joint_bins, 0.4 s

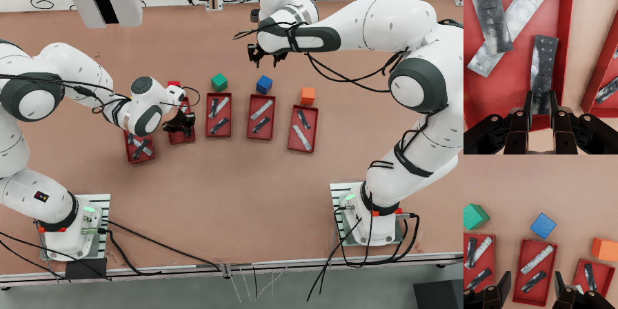R joints 21 8 15 -116 -3 124 38, 466 -184 225, 0 0 -100, -1 -100 0, 57. L joints -25 21 -24 -145 -13 178 -45, 323 123 26, 5 -28 -96, 18 -94 28, 21. Camera -308 -25 1214, 40 -2 -92, -5 -100 0

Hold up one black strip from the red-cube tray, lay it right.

128 128 128 128 128 128 128 168 127 130 129 129 128 130 128 1
